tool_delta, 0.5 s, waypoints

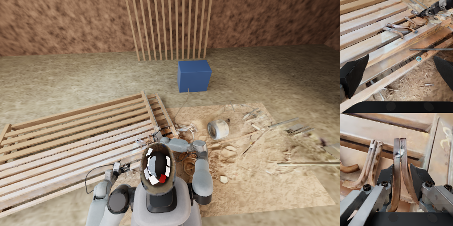R -188 1305 718, -46 67 58, 78 -1 63, 25. L -390 1126 375, 17 58 80, 98 0 -21, 92. Camera 1562, 0 77 63, 100 1 0

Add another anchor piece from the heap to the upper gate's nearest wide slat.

R494498509500501500475
